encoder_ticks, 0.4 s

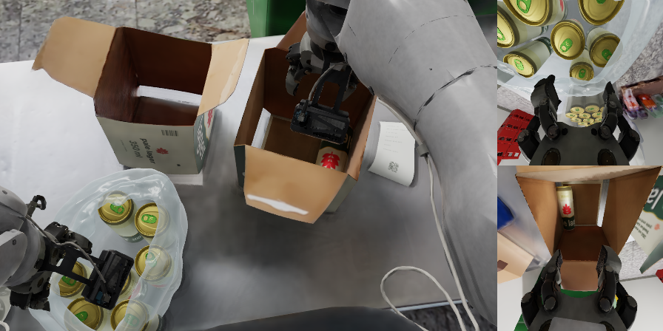R joints 51 -97 -80 -55 -84 -37 -73, 529 -142 268, 0 1 -100, 41 91 0, 66. L joints 101 67 -96 -123 38 -43 4, 316 264 193, 0 0 -100, -89 45 0, 84. Camera 180 7 912, 35 -4 -94, -12 -99 0
2628,942,1136,1422,1092,1625,1220,66,3192,2811,952,649,2483,1561,2091,84

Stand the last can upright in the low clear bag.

2628,942,1136,1422,1092,1625,1220,66,3165,2825,960,654,2490,1540,2123,86
